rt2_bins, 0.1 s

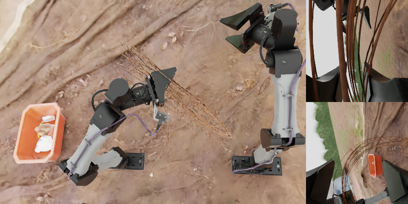R 431 -158 779, 69 65 -33, -20 -27 -94, 87. L 264 22 812, 34 -93 -13, 8 17 -98, 30. Camera -33 -64 1575, 25 18 -95, 4 -98 -18

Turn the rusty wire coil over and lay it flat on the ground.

0 125 136 133 136 130 136 0 124 121 126 130 126 117 255
